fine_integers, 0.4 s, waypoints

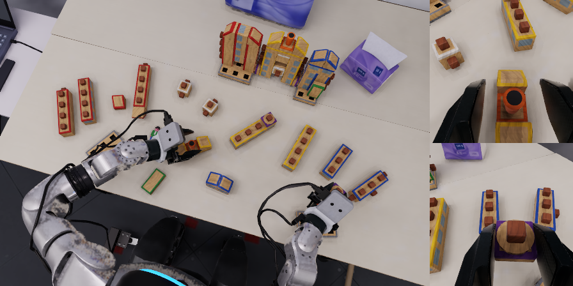R 358 -228 99, 88 -28 -38, -30 -95 -1, 31. L 331 129 68, 63 -60 -50, -69 -72 0, 48. Camera 137 -22 857, 26 12 -96, 43 -90 0
35841,-22806,9863,24508,-3808,16473,3146,33080,12920,6814,22628,-9041,13107,4843

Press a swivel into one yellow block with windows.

39575,-14460,8748,25293,-2169,16858,0,33095,12923,6822,22611,-9053,13099,4948
